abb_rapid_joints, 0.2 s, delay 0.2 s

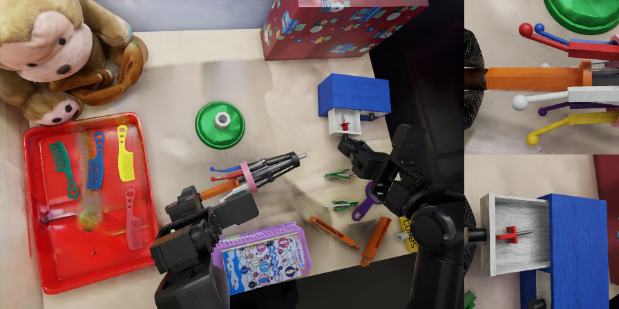R joints 9 -6 -12 -124 -20 70 -11, 431 -331 64, 63 -12 -77, -19 -98 0, 15. L joints 1 23 -41 -124 -77 64 -83, 332 118 74, 27 -16 -95, -94 -28 -22, 22. Camera 325 142 731, 16 -19 -97, -15 -97 17
T_ROB_R: MoveAbsJ [9.3,-6.2,-11.9,-123.6,-20.0,69.7,-11.1], vmax, fine, tool0;
T_ROB_R: g_MoveTo 15.3;
T_ROB_L: MoveAbsJ [1.1,23.0,-41.3,-124.2,-76.7,64.1,-83.4], vmax, fine, tool0;
T_ROB_L: g_MoveTo 22.0;

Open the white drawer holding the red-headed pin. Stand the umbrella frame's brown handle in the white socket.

T_ROB_R: MoveAbsJ [9.9,-6.1,-11.9,-124.0,-20.0,69.1,-11.3], vmax, fine, tool0;
T_ROB_R: g_MoveTo 30.2;
T_ROB_L: MoveAbsJ [1.1,22.9,-41.5,-124.6,-76.9,64.1,-83.2], vmax, fine, tool0;
T_ROB_L: g_MoveTo 0.0;
